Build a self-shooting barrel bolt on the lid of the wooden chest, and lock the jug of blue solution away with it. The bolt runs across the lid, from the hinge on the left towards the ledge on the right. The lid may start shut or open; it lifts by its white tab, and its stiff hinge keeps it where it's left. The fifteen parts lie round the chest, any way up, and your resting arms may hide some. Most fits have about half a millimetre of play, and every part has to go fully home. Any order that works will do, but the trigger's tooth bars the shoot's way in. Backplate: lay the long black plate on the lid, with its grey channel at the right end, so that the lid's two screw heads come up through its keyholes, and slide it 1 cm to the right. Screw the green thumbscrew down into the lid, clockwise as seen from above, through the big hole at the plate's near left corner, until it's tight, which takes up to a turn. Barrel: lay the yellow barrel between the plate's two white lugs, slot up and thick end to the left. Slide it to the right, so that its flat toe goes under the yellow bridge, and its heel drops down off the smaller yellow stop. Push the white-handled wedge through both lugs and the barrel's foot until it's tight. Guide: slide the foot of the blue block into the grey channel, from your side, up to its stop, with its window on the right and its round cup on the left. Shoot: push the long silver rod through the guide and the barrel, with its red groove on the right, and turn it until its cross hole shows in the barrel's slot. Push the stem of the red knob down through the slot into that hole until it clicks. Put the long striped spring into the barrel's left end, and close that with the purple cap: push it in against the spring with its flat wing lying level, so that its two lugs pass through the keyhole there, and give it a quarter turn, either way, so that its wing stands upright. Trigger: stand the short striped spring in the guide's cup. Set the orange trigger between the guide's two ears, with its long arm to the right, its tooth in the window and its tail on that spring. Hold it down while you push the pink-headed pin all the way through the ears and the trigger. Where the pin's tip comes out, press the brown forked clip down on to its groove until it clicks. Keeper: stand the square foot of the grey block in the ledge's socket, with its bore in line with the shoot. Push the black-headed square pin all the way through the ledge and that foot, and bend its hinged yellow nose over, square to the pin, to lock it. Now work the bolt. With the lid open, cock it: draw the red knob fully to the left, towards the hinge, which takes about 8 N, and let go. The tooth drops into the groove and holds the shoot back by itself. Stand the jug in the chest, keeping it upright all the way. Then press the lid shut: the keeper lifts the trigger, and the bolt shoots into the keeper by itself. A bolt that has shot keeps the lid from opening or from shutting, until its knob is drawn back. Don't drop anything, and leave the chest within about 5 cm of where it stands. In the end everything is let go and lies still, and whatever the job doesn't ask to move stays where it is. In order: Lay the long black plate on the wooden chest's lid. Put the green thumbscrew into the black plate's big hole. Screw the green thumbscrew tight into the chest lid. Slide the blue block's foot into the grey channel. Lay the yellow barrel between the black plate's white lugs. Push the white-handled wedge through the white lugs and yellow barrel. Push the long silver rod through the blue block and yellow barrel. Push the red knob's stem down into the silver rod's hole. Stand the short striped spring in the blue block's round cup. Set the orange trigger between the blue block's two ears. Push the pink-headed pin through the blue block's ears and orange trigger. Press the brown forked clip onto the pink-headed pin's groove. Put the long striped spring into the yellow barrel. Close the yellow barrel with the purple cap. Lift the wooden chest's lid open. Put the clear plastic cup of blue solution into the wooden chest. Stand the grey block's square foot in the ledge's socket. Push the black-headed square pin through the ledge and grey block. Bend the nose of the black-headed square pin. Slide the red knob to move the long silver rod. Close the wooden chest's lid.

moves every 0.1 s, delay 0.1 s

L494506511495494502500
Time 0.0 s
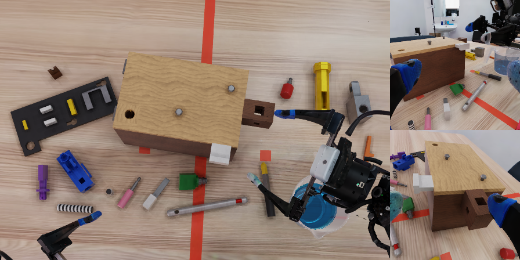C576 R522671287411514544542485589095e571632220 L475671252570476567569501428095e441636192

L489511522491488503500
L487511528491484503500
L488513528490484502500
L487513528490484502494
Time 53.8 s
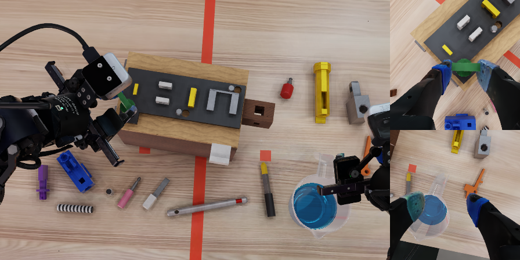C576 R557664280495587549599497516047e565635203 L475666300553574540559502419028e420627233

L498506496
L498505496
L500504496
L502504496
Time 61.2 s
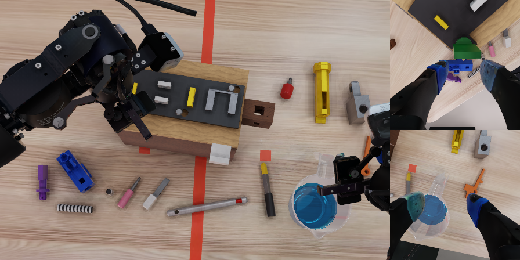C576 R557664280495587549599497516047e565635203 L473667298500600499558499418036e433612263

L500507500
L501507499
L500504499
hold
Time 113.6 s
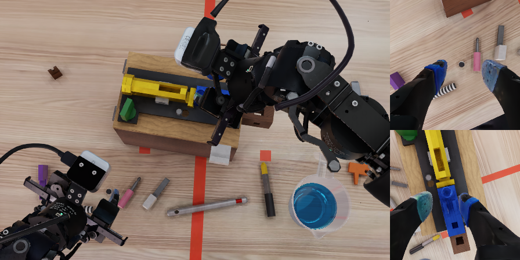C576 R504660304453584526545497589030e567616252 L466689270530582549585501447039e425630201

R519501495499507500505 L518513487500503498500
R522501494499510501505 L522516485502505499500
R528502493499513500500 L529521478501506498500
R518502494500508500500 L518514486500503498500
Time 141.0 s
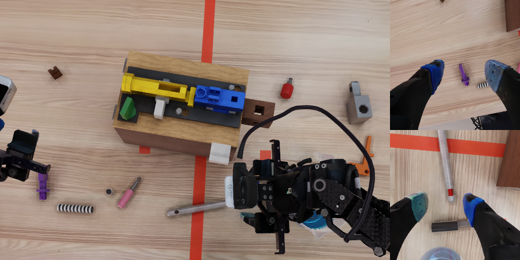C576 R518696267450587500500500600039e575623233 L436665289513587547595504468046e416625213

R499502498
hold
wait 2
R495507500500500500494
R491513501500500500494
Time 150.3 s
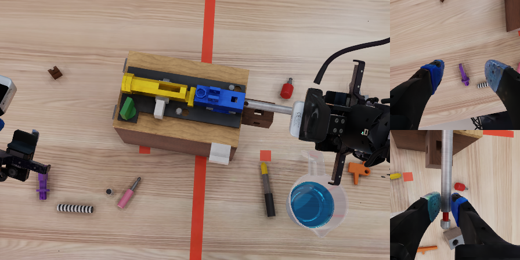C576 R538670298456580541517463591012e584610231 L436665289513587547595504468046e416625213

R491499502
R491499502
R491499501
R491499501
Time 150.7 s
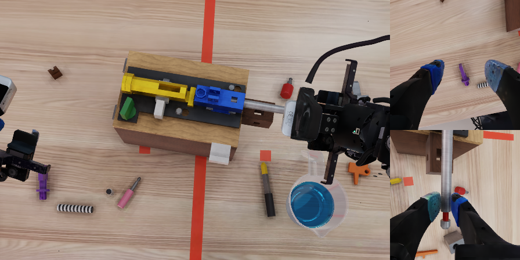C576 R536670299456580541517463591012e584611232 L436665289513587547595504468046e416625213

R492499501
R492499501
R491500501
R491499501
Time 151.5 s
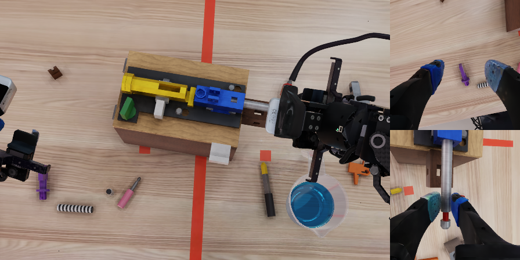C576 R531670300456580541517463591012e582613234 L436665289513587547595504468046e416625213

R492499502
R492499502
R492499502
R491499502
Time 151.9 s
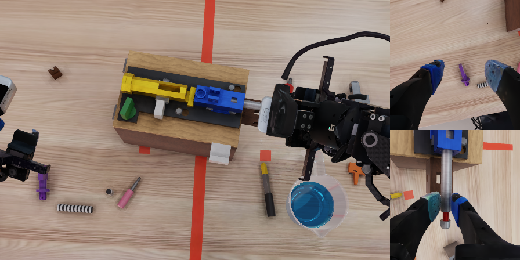C576 R529670300455580541517463591012e581614235 L436665289513587547595504468046e416625213

R492498502
R492498502
R492499502
R492499502
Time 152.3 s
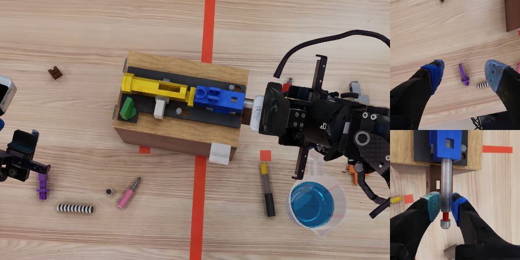C576 R526670301456580541517463591012e580615236 L436665289513587547595504468046e416625213

R492499502
R491499502
R493499502
R493499502
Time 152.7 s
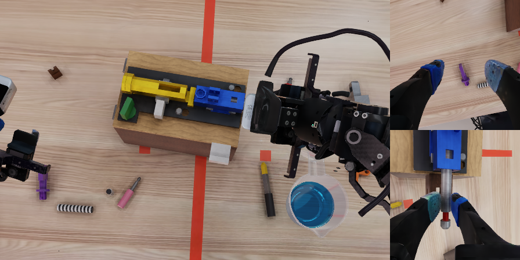C576 R523670301455580541517463591012e579616237 L436665289513587547595504468046e416625213

R492499502500499499490
R492499502
R495499502
R498499501
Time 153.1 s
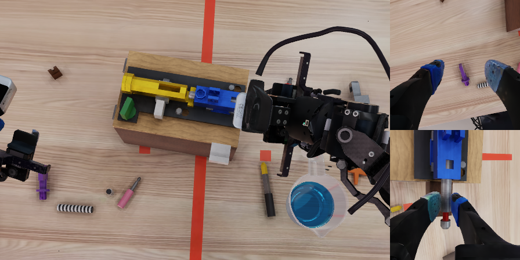C576 R521670301456580541516462591012e578616238 L436665289513587547595504468046e416625213

hold
hold
R499499501500500500519
R499499501500500500519
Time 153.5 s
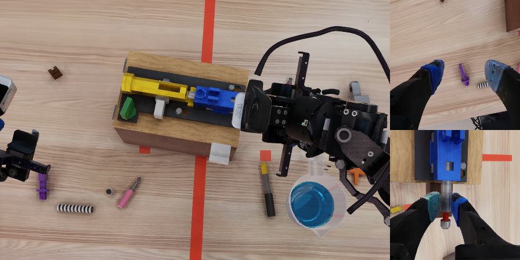C576 R521670301455580541516462591015e578616239 L436665289513587547595504468046e416625213

R500500501500500500514
hold
hold
hold
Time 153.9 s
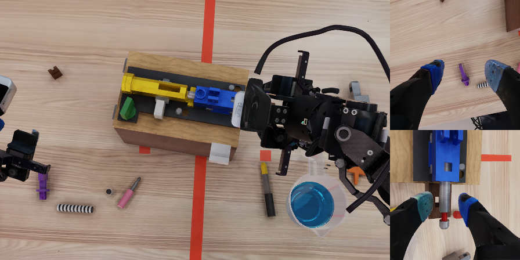C576 R521670302456580541516462591029e578616238 L436665289513587547595504468046e416625213

hold
R507502499501500500500
R513503498503500499500
R518505497503501498500
R513505496
R509504496
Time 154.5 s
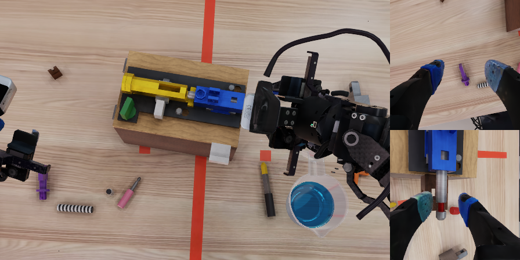C576 R525670302456579544516459590029e579615237 L436665289513587547595504468046e416625213

R509503497501500500500
R511504497
R512505497501501499500
R511504497
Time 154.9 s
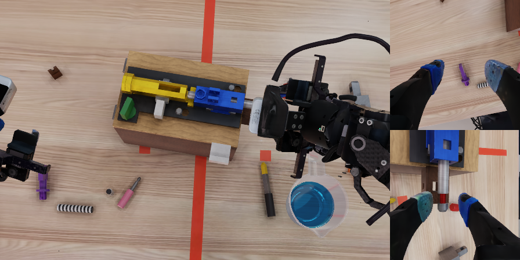C576 R527670302455577545516457589029e580614235 L436665289513587547595504468046e416625213

R511504497501501498500
R508503498
R505503497
R503502497
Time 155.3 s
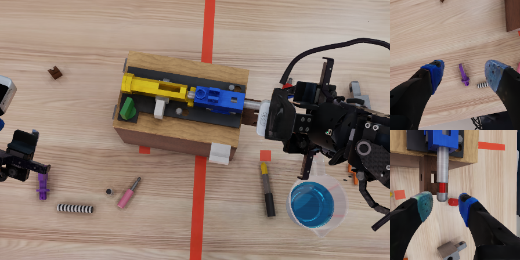C576 R530671301457577547516456588029e581614234 L436665289513587547595504468046e416625213

R502502498
R502501498
R501501498
R501501498
hold
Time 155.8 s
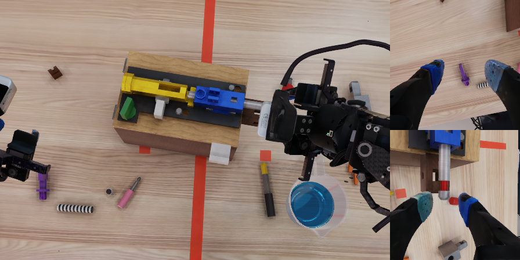C576 R530671301457578547516456588029e581614234 L436665289513587547595504468046e416625213

hold
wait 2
R500500500500500500470
R500500500500500500470
R500500500500500500485
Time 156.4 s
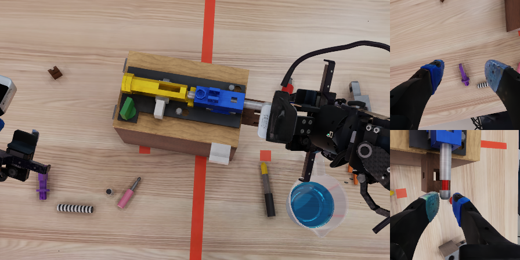C576 R530672301457578547516456588011e581614234 L436665289513587547595504468046e416625213

R500500500500500500489
R500500500500500500489
R500500500500500500489
R498499501499500501490
R495498502
R493498504498500501490
R490499503497500501490
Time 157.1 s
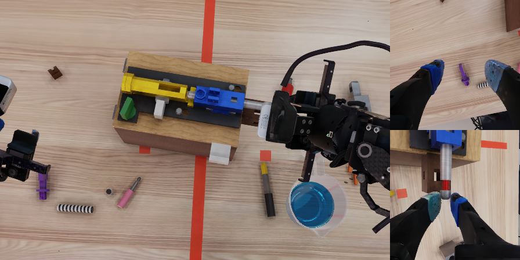C576 R529672301457578545517457589011e581614234 L436665289513587547595504468046e416625213

R489498503497500500490
R491498502497499500490
R490498502497499501490
R490499502497499501490
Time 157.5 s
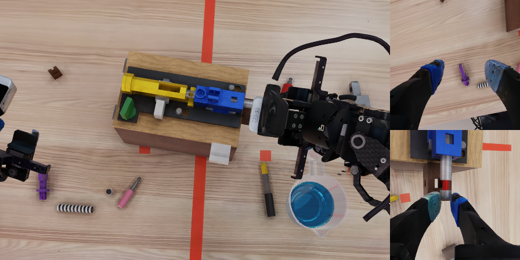C576 R527672301457580542517461591011e579615236 L436665289513587547595504468046e416625213

R490499502
R490499502497499501490
R490499502496499501490
R490498502
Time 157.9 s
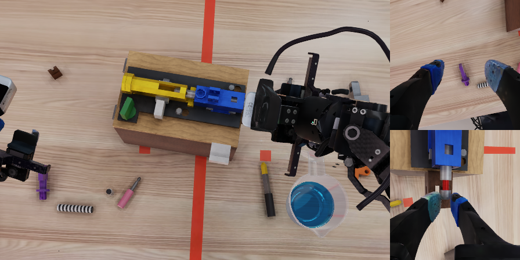C576 R524672302456581539517465592011e578616238 L436665289513587547595504468046e416625213

R490499501498499501490
R490499501497500501490
R490499501497499501490
R493499501
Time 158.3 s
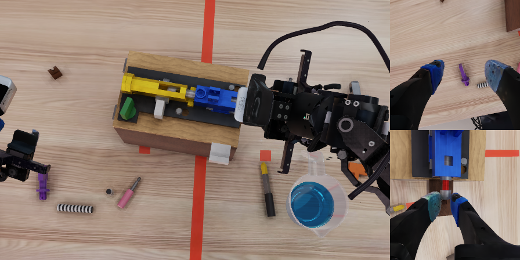C576 R522672302456582536518468593011e577617240 L436665289513587547595504468046e416625213

R496499501
R497499500
R497499500
R497499500
R497499500
R497499500
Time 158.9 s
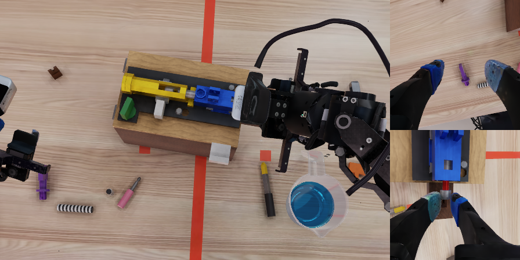C576 R521672302456582536517469593011e576617241 L436665289513587547595504468046e416625213

R498499500
hold
hold
R499499500500500500514
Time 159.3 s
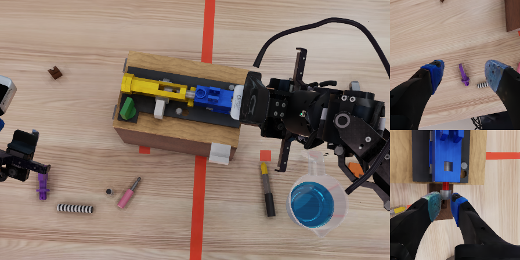C576 R521672302456582535517469594011e576617241 L436665289513587547595504468046e416625213

R499500500500500500514
R500500501500500500511
hold
hold
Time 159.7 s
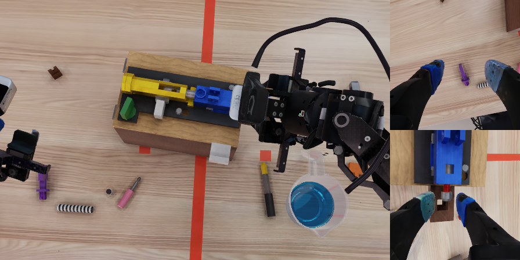C576 R520672302455582535516469594024e576617241 L436665289513587547595504468046e416625213

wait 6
R506490496
R511479493
R514479498500505501500
R515483506501509502500
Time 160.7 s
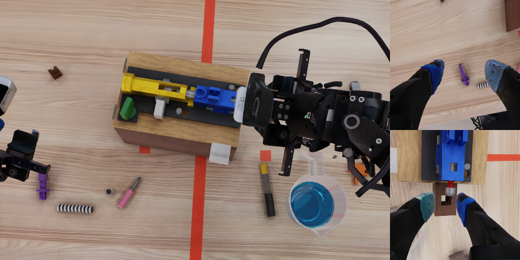C576 R523667300455582535519471594024e578615239 L436665289513587547595504468046e416625213

R511493513500513505500
R509499518499517506500
R508504519497519507500e497502504
R505507517496517508500e495503505
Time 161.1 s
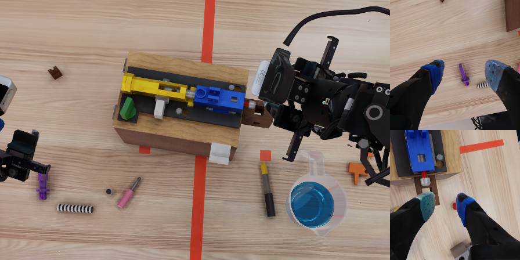C576 R527664307457578545542474587024e579614239 L436665289513587547595504468046e416625213

R505509515496517507500
R504507516497518507500
R503509513496517507500
R504513510495517507500
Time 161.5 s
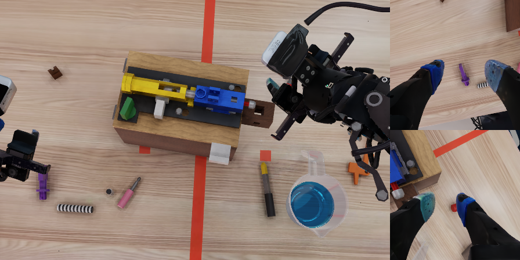C576 R530667314461576552564482574024e576616241 L436665289513587547595504468046e416625213

R504514509494517508500
R504514507494517508500
R505514506494517507506
R505514505493517507506
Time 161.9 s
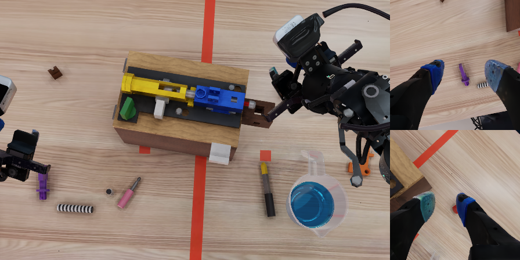C576 R532671318467576556582494557027e573620241 L436665289513587547595504468046e416625213

R506514504493517507505
R506514503493517508500
R506515501493517508500
R506515500492517507500
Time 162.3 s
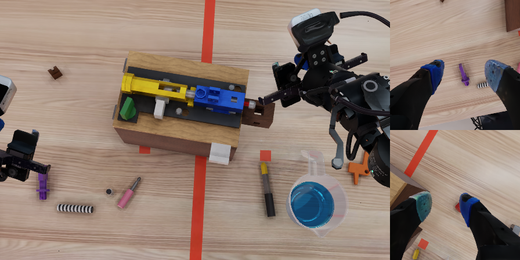C576 R536676320473577557594507535032e570623242 L436665289513587547595504468046e416625213

R505515499492516507500
R504515498492516508500
R504517496491517508505
R504517495491516507505
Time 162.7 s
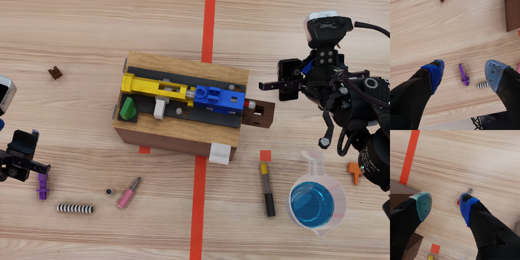C576 R539681320478581555598520510034e567625242 L436665289513587547595504468046e416625213

R503517494491516507500
R504517493491516507500
R503517492490516507500
R503517491490516507500
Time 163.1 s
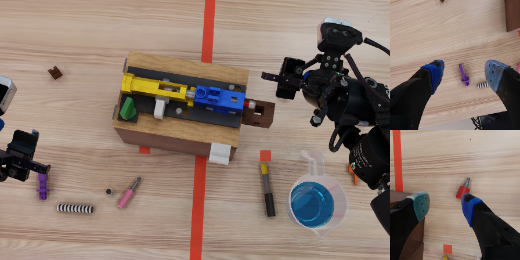C576 R541687318483585550595528484036e564628243 L436665289513587547595504468046e416625213

R502515491491515507500
R502513491492512506500e488511495
R501511492494510505500e488510495
R498508494496506504500
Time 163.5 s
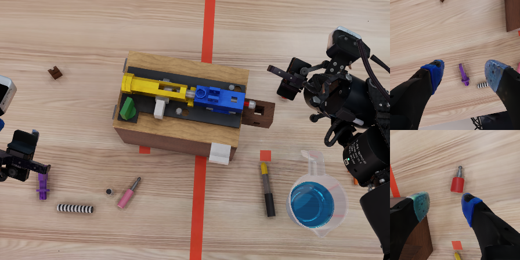C576 R542691316484588545587534465036e561630242 L436665289513587547595504468046e416625213

R499508493496505503500
R501507494495507503500
R501508493495508504500
R500508493495507504500
